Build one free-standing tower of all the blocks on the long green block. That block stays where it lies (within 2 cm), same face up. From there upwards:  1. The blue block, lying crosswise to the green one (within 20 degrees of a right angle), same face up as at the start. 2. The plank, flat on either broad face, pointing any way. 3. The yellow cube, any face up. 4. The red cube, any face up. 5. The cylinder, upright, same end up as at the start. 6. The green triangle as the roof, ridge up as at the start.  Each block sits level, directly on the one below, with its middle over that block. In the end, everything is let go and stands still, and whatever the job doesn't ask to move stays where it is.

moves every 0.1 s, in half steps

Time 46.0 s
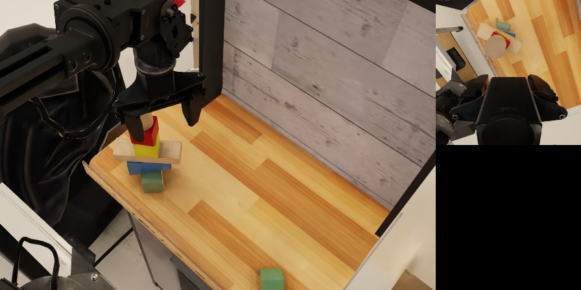C556 R482606326497600496408496462051

R538512465502512498500
R545520459502512498500
R551524448500514500500
R553528448500516500500
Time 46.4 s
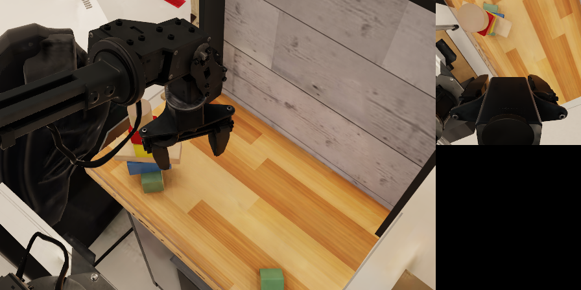C556 R489610319497600496405496468051

R553534448498516498500
R549534451498516500500
R545538451498514500500
R547542451498516500500
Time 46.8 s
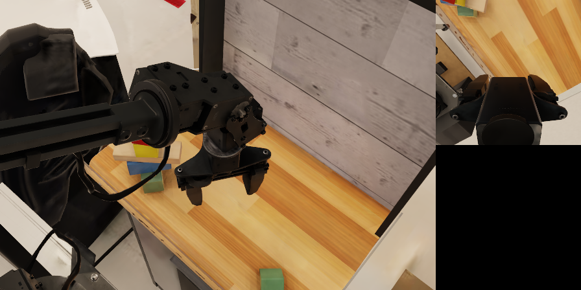C556 R500617310498600498402498478051

R543540451498514502500
R543544451498514502500
R541548453498516500500
R537548453498514502500
